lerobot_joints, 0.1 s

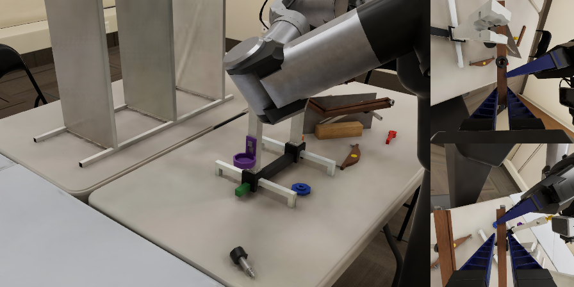R joints -62 -73 64 -81 -145 82 121, 307 -155 255, -40 77 -51, 50 64 58, 30. L joints -60 32 -47 -118 69 70 -2, 278 -136 258, 4 -68 -73, 14 -72 68, 20. Camera -206 912 640, 58 -68 -45, -76 -65 0
{"right_j1.pos": -62.1, "right_j2.pos": -72.8, "right_j3.pos": 63.8, "right_j4.pos": -80.9, "right_j5.pos": -145.1, "right_j6.pos": 82.0, "right_j7.pos": 120.9, "right_grip.pos": 29, "left_j1.pos": -60.0, "left_j2.pos": 32.4, "left_j3.pos": -46.6, "left_j4.pos": -117.5, "left_j5.pos": 69.0, "left_j6.pos": 69.9, "left_j7.pos": -2.1, "left_grip.pos": 19}

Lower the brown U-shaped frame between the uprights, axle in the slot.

{"right_j1.pos": -63.2, "right_j2.pos": -73.0, "right_j3.pos": 63.4, "right_j4.pos": -77.5, "right_j5.pos": -145.7, "right_j6.pos": 85.5, "right_j7.pos": 120.1, "right_grip.pos": 30, "left_j1.pos": -60.0, "left_j2.pos": 32.4, "left_j3.pos": -46.6, "left_j4.pos": -117.5, "left_j5.pos": 69.0, "left_j6.pos": 69.9, "left_j7.pos": -2.1, "left_grip.pos": 0}
